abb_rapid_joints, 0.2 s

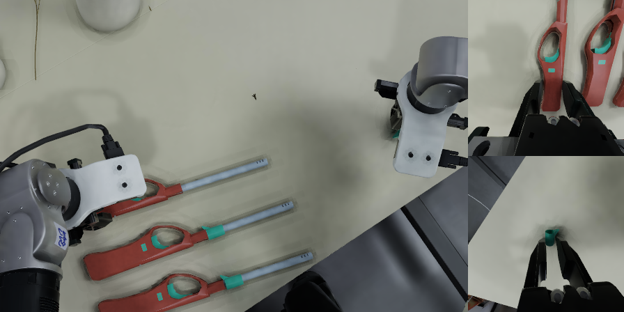R joints -50 -74 44 42 -21 -63 64, 232 -318 12, -4 5 -100, 69 72 1, 13. L joints -88 29 -76 48 -12 10 -72, 347 56 14, -5 -25 -97, -97 25 -1, 29. Camera 157 -11 827, 19 -12 -97, -54 -84 0
T_ROB_R: MoveAbsJ [-50.1,-74.1,43.8,41.8,-21.5,-63.3,63.9], vmax, fine, tool0;
T_ROB_R: g_MoveTo 13.2;
T_ROB_L: MoveAbsJ [-87.7,29.1,-75.8,48.3,-12.2,9.9,-71.8], vmax, fine, tool0;
T_ROB_L: g_MoveTo 29.1;

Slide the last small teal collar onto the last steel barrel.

T_ROB_R: MoveAbsJ [-50.2,-74.8,43.8,40.9,-20.0,-63.0,65.2], vmax, fine, tool0;
T_ROB_R: g_MoveTo 1.2;
T_ROB_L: MoveAbsJ [-87.7,29.2,-75.8,48.0,-12.2,10.3,-71.7], vmax, fine, tool0;
T_ROB_L: g_MoveTo 17.0;
